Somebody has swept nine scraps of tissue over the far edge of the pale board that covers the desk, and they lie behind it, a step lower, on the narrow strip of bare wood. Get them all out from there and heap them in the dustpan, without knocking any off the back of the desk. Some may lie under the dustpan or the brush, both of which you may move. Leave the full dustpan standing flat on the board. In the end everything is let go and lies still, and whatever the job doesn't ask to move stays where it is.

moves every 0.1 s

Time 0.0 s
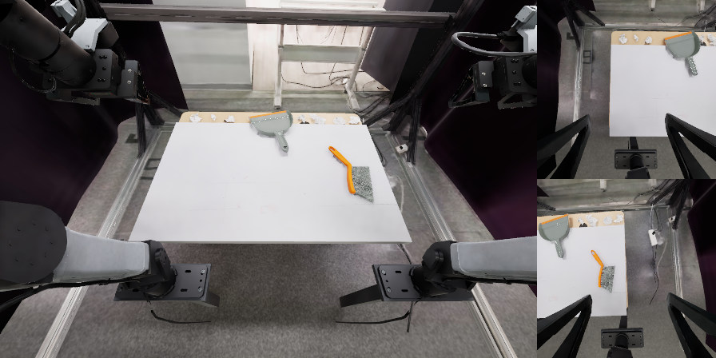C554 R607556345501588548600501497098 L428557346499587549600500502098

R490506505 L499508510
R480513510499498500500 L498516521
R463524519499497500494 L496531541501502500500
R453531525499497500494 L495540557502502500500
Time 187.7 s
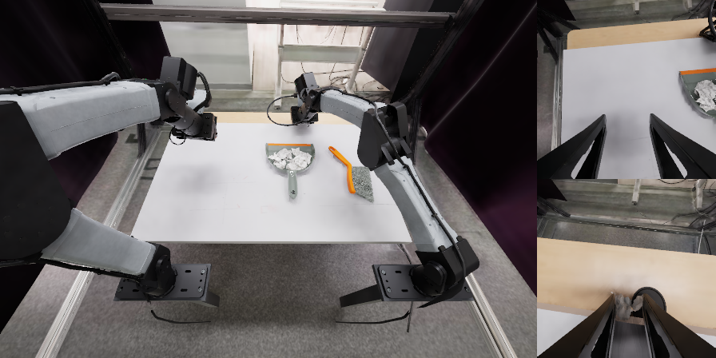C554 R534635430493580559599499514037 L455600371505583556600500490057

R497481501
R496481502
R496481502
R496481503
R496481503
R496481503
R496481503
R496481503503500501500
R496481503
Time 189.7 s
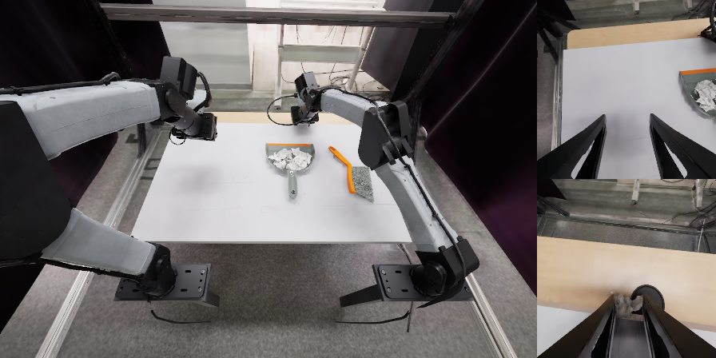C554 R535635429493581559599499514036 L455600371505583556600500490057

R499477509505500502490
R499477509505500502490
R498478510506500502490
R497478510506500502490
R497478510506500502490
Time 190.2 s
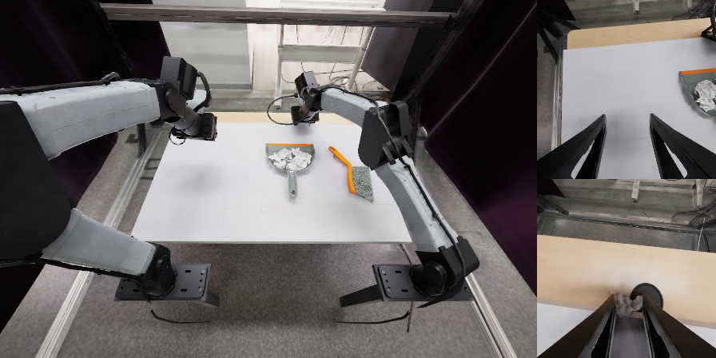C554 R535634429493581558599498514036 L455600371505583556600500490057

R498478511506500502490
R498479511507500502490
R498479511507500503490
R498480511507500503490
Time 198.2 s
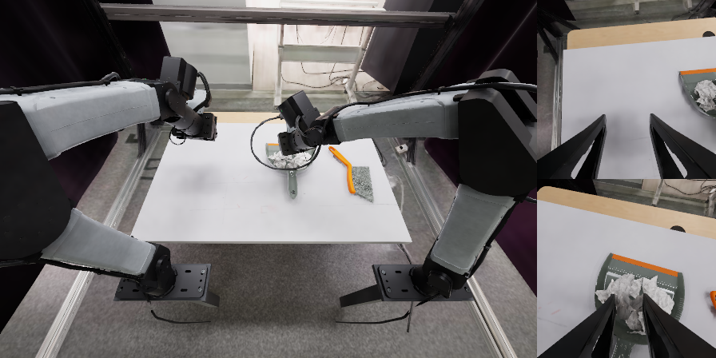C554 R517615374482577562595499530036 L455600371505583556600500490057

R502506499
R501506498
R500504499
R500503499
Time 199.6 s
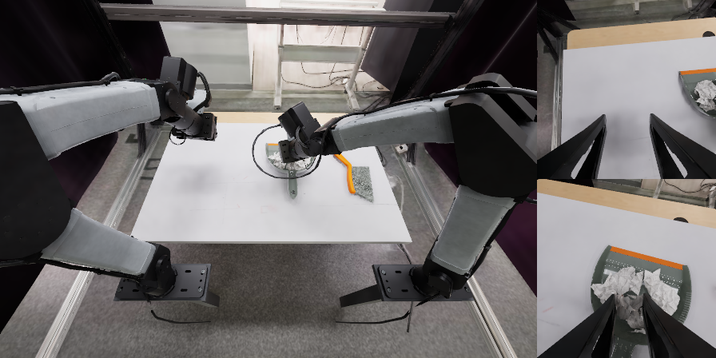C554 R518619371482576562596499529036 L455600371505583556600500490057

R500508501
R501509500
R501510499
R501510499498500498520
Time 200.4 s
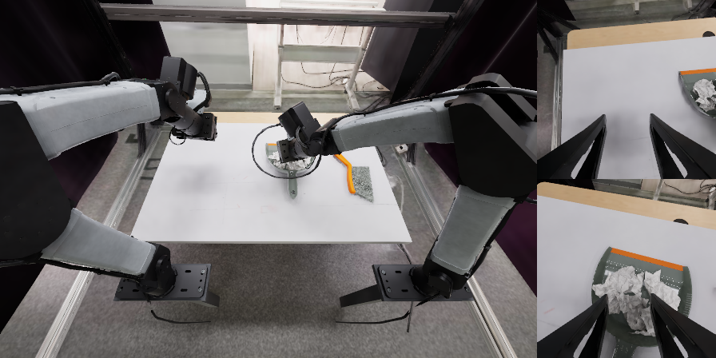C554 R518619372482576563596499529055 L455600371505583556600500490057

R501510499
R501508499
R501505500
R501491499
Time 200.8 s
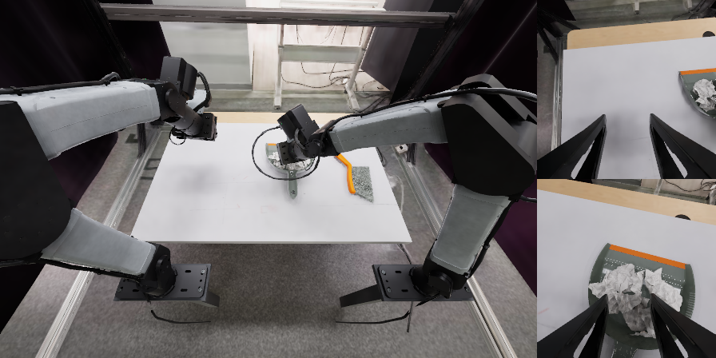C554 R518622371483577562596498529055 L455600371505583556600500490057

R501478498
R502462497
R501445497
R511435495502500502506
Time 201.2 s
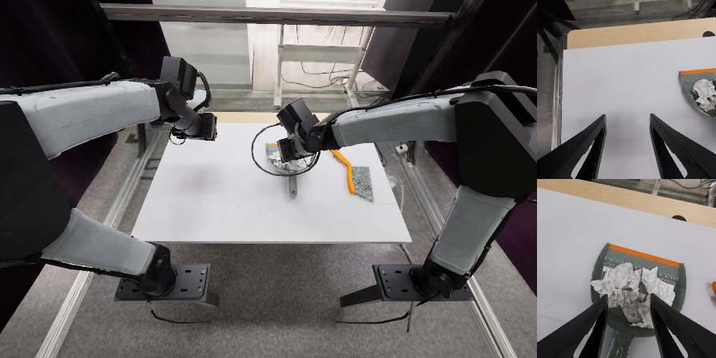C554 R519616370484579560596497529056 L455600371505583556600500490057

R523435492501500502506
R544450487499500501507
R558464484497499499500
R568476480495498498506
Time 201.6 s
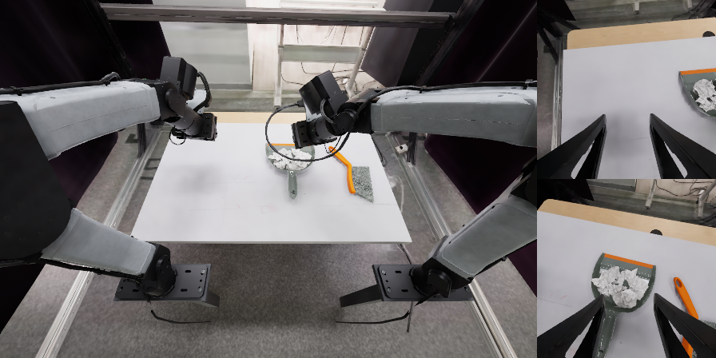C554 R531600368485577562597499526065 L455600371505583556600500490057

R566482477493496497500
R551485479494495498500
R539487481495494499500
R521493485496493500500
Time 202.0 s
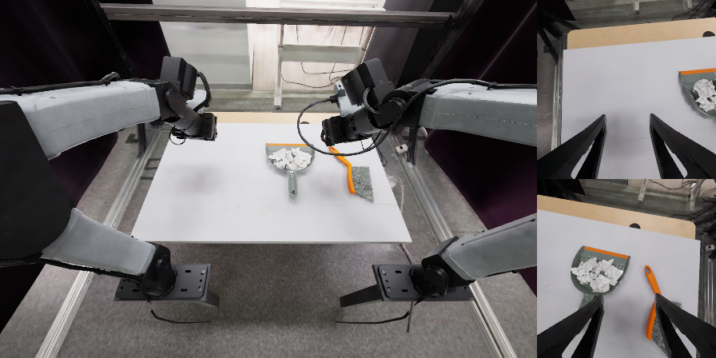C554 R549596364487580559597498524067 L455600371505583556600500490057

R508497488497494500500
R501498491498494500500
R499497492498495501500
R500497493499496501500
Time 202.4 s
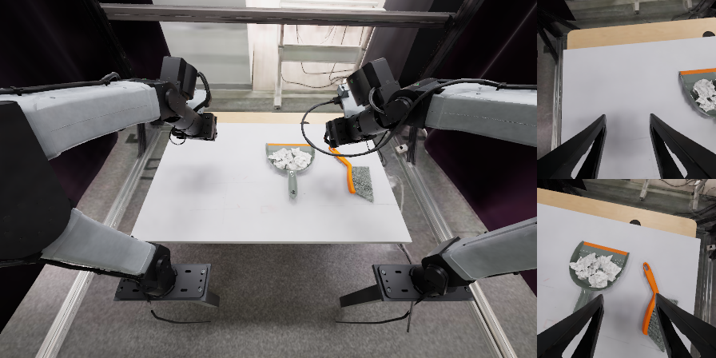C554 R550596363486581557596498527067 L455600371505583556600500490057

R500496494499497501500
R500496494499497501500
R500495495499497501500
R500495495500497501500
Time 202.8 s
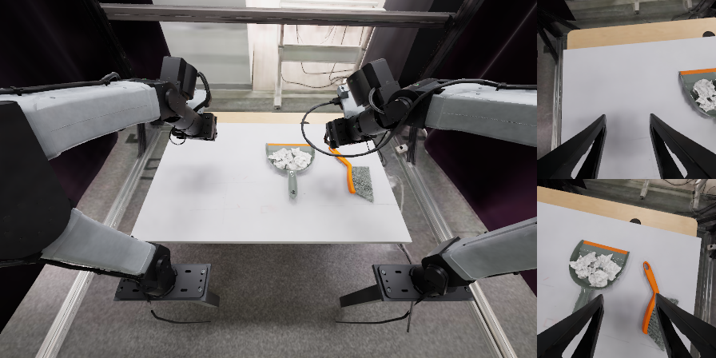C554 R550596363486581557596498527067 L455600371505583556600500490057

R500495495500497501500
R500495495500497501500
R500495496500497501500
R500495496500497501500
R500495496500497501500
R500495495500497501500
R500495495500497502500
R500495496
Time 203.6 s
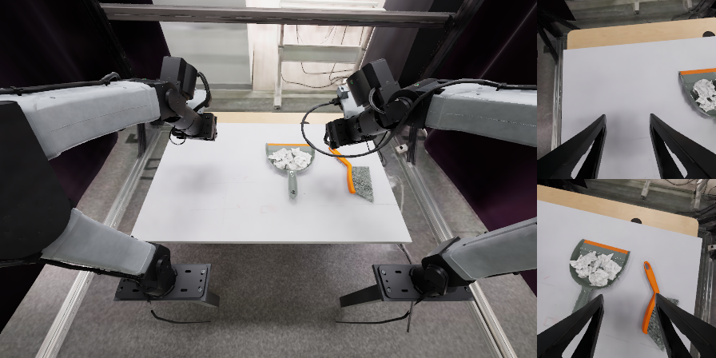C554 R550597362486581556596498528067 L455600371505583556600500490057

R500495496
R500494497
R501494497
R501494497
R501494497
R501494497
R501494497
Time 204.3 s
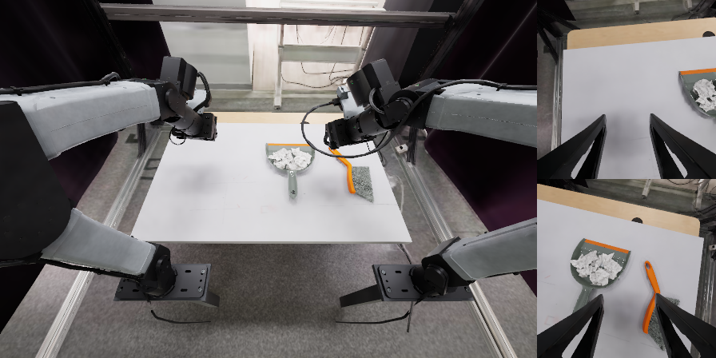C554 R550596362485582556596498529067 L455600371505583556600500490057

R501494497
R501495498
R501498498
R501501498
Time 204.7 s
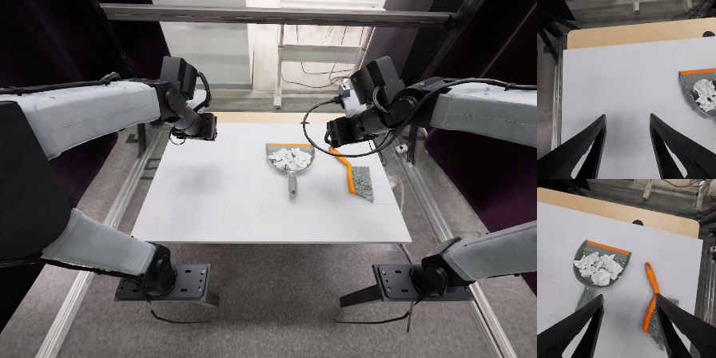C554 R550595362483581557596499529067 L455600371505583556600500490057

hold
hold
hold
hold
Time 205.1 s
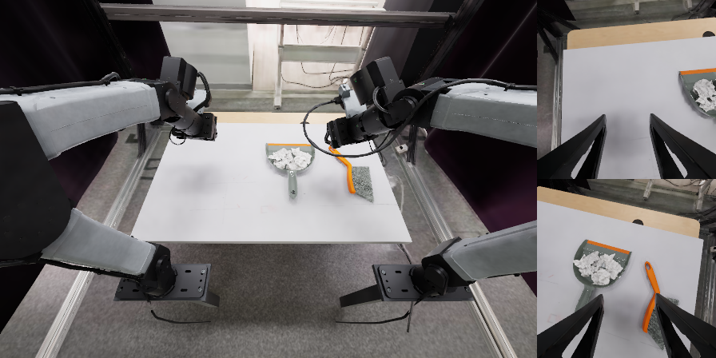C554 R550595362483581556596499530067 L455600371505583556600500490057

hold
hold
hold
hold
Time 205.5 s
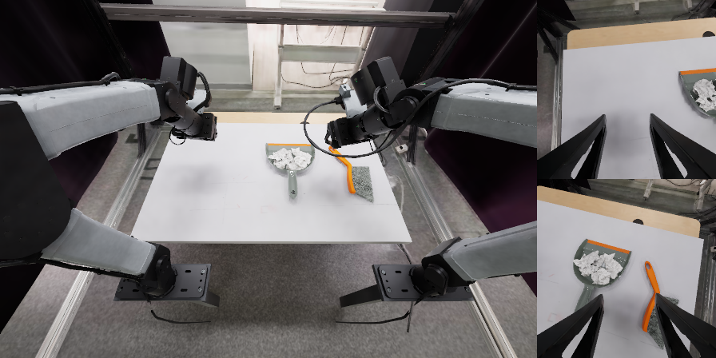C554 R550595362483581556595499530067 L455600371505583556600500490057

hold
hold
hold
hold
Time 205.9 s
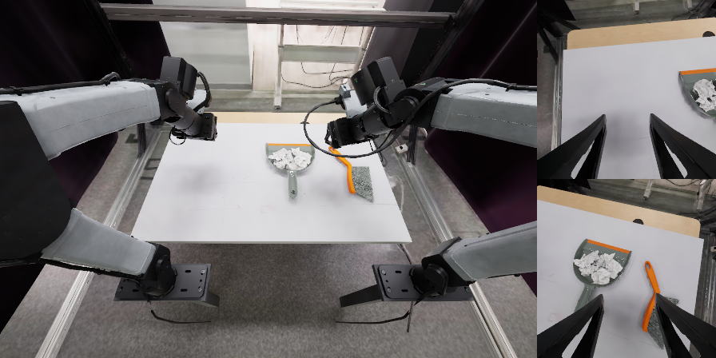C554 R550595362483581556595499530067 L455600371505583556600500490057

done
